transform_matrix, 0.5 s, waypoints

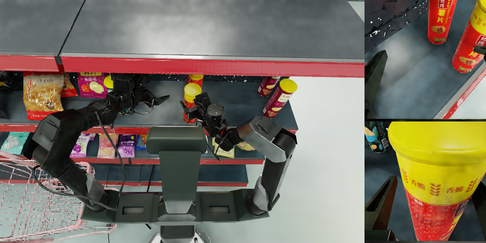R 366 -45 149, 87 47 -16, 47 -88 -1, 77. L 366 95 215, 69 -62 -38, -67 -74 -1, 105. Camera -159 -1 828, 52 -1 -85, 2 -100 2
right matrix: 0.143 0.472 0.870 0.366 0.070 -0.881 0.467 -0.045 0.987 -0.007 -0.159 0.149; gripper: 0.077
left matrix: 0.272 -0.673 0.687 0.366 -0.263 -0.739 -0.620 0.095 0.926 -0.012 -0.378 0.215; gripper: 0.105

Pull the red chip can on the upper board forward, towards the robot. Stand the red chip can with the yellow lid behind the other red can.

right matrix: 0.152 0.473 0.868 0.342 0.078 -0.881 0.467 -0.060 0.985 -0.003 -0.170 0.153; gripper: 0.106
left matrix: 0.283 -0.669 0.687 0.366 -0.274 -0.743 -0.611 0.097 0.919 -0.016 -0.393 0.210; gripper: 0.106
